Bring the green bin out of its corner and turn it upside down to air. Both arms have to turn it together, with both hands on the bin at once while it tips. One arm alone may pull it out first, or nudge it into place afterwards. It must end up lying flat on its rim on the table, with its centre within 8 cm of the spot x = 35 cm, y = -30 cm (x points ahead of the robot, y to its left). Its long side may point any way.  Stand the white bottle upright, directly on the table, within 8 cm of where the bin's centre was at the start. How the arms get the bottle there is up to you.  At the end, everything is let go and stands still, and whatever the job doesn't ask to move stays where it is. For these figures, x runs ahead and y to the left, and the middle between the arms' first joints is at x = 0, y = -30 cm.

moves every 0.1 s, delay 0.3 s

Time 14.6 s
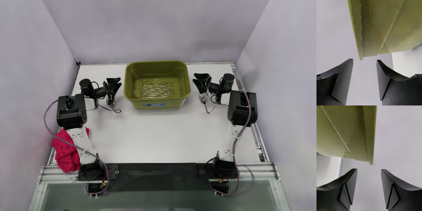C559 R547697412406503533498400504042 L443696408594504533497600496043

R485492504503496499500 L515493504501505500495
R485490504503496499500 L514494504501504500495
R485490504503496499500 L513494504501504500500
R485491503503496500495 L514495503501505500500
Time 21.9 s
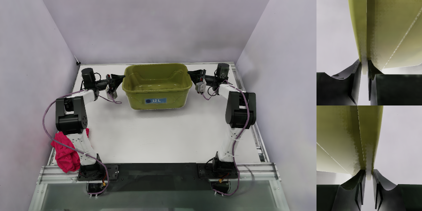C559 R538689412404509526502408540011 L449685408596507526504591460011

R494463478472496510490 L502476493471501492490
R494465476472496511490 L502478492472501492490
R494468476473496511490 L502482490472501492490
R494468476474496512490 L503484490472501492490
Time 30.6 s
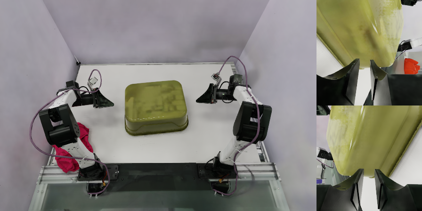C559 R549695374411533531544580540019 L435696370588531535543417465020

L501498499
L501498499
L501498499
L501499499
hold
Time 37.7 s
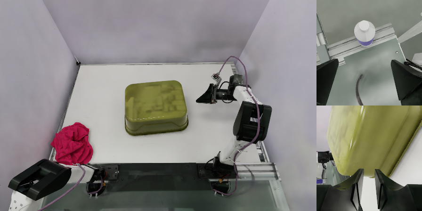C559 R549696374411533531544580540019 L375697167472558424406501535094

L490506468496501500500
L491504471495501501500
L493498476495501501500
L494496479495501501500
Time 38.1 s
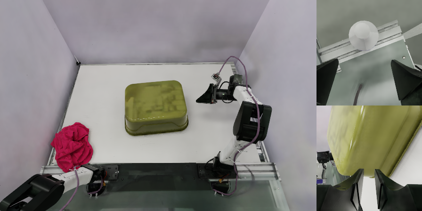C559 R549696374411533531544580540019 L372707159473562426406502535094

L494493480495501501500
L494493480495501501500
L494494482495501501500
L495493485496501501500
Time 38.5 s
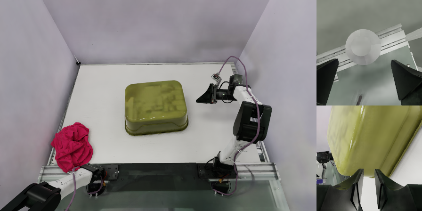C559 R549696374411533531544580540019 L371712155474562426406502535094

L496492486496501501500
L496491485495501501500
L496491485495501501500
L496493485496501501500
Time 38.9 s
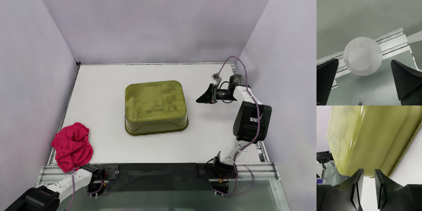C559 R549696374411533531544580540019 L370714153474562426406502535094

L496491487496501501500
L497489488496501501500
L497487490496501501500
L497486490496501501500
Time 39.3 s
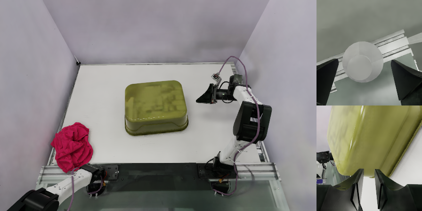C559 R549696374411533531544580540019 L370716151474562426406502535094

L497487490496501501460
L498488491496501501460
L498490493497501500460
L499494496498501500460
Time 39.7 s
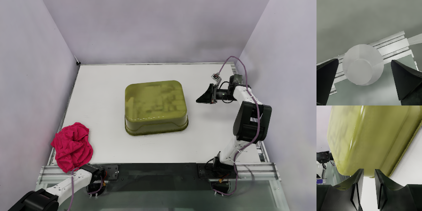C559 R549696374411533531544580540019 L369715150473561425406502535070

L500496497498500500460
L500496498499500500460
L500496498499499500460
L500496498499499500460
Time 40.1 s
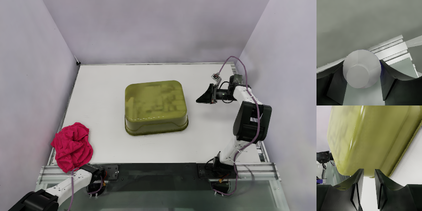C559 R549696374411533531544580540019 L369714149472560425407503536050

L500496498
L500496499
L500496499
L500496499
L500496499
L500497499
L500497499
L500497499
L500497499
L500497499
L499497499
L499497499
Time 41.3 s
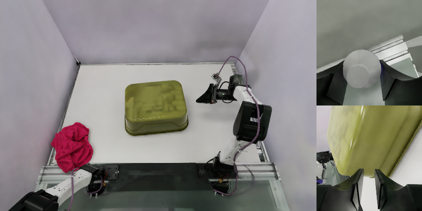C559 R549696374411533531544580540019 L369714149473560425407503536050

L499497499
L499492500
L499487500
L500474502
L500461504
L503442511
L506424518498500502490
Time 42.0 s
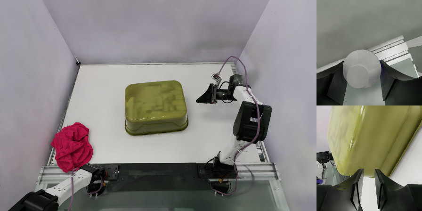C559 R549696374411533531544580540019 L369713148473560425407503536050

L511402530496500503490
L514387539495500504490
L520386554495499504490
L524395566497499504490
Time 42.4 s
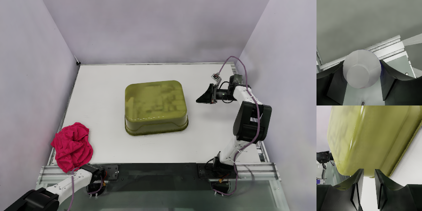C559 R549696374411533531544580540019 L371696152473561425407503536050

L529417581
L531435589504500501490
L534454597506500500490
L535470603507500499490
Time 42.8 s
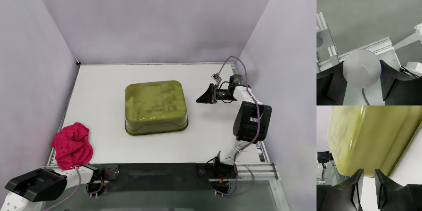C559 R549696374411533531544580540019 L377662168472553420406502535050

L527491608509504498490
L518508611511507497490
L502525608512514496490
L488534605512520496490
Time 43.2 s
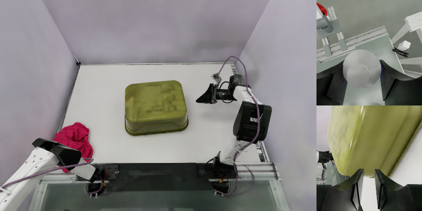C559 R549696374411533531544580540019 L387646193471551419406502535050

L478541602512528495490
L473543600511534494490
L471542597510541493490
L471541596509545493490
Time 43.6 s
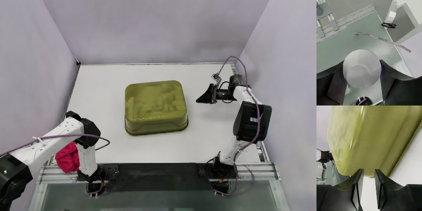C559 R549696374411533531544580540019 L385647227457555428415502552050

L476538593507549492490
L479535593506551492490
L486529594505554492490
L492524595504556493490
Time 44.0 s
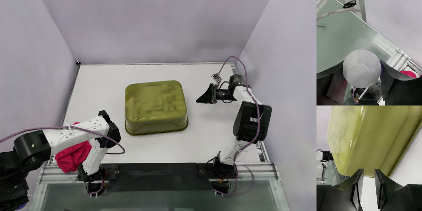C559 R549696374411533531544580540019 L376653258431558457448502585050

L503520596502557493490
L512519596501558492490
R499497500502499499500 L525516595500560493490
R498494499504498499500 L533514590498559493490
